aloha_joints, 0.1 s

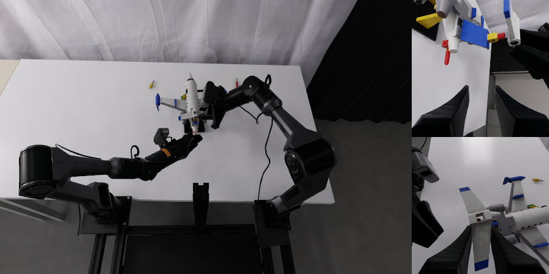R joints 16 92 -74 45 60 -77, 290 -25 243, 9 69 -72, 99 -12 1, 26. L joints -71 75 -26 -46 -29 -45, 204 -3 194, 65 -66 -38, 11 -42 90, 34. Camera -191 -29 918, 49 -1 -87, 2 -100 2
[-1.238, 1.309, -0.459, -0.806, -0.512, -0.787, 0.34, 0.277, 1.605, -1.283, 0.779, 1.041, -1.351, 0.26]

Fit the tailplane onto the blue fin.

[-1.238, 1.309, -0.459, -0.807, -0.513, -0.786, 0.34, 0.274, 1.603, -1.270, 0.800, 1.049, -1.362, 0.00]
